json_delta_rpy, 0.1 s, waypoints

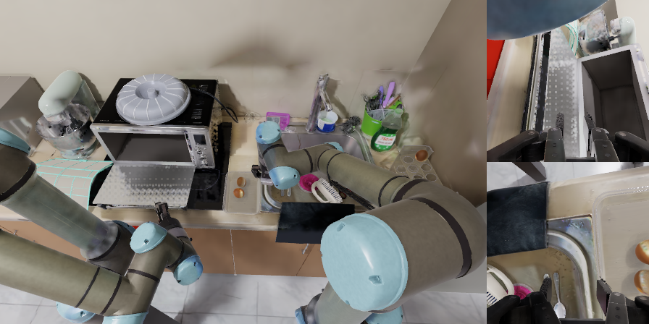R 440 -134 273, 13 -10 -99, 15 99 -8, 54. L 288 263 308, 76 53 -37, 43 0 90, 24. Camera -126 -48 1101, 62 2 -78, 3 -100 0

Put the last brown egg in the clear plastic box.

{"right": {"position": {"x": 9.0, "y": -72.5, "z": 20.8}, "rotation": {"roll": -0.4, "pitch": 0.0, "yaw": -2.4}, "grip": 0.61}, "left": {"position": {"x": 0.1, "y": -0.2, "z": 0.0}, "rotation": {"roll": -0.1, "pitch": 0.3, "yaw": 0.0}, "grip": 0.29}}
